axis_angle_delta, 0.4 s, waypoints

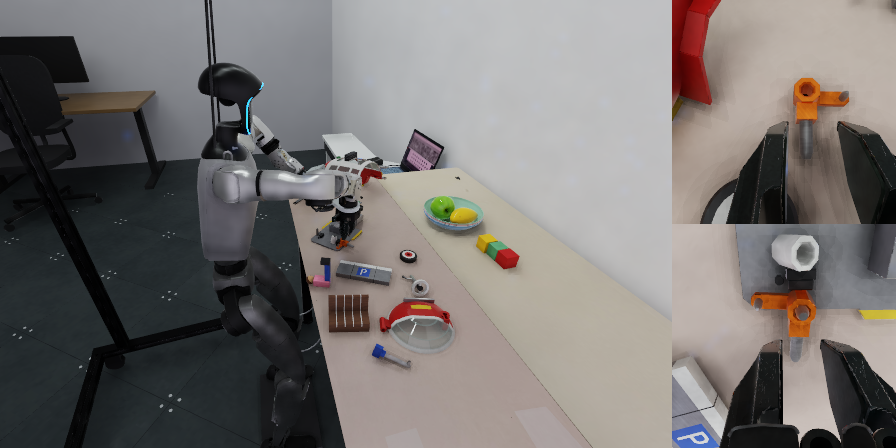R 286 -60 46, -2 3 -100, 73 69 1, 20. L 279 210 26, 64 -48 -60, -59 -81 1, 26. Camera 69 -845 587, 20 83 -53, 97 -23 0

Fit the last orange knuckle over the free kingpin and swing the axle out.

right position: 0.0 0.0 0.0; rotation: -0.18 -0.92 -0.36 0.1; gripper: 1.9
left position: 1.4 -0.8 -1.2; rotation: 0.36 -0.43 0.83 0.6; gripper: 2.6
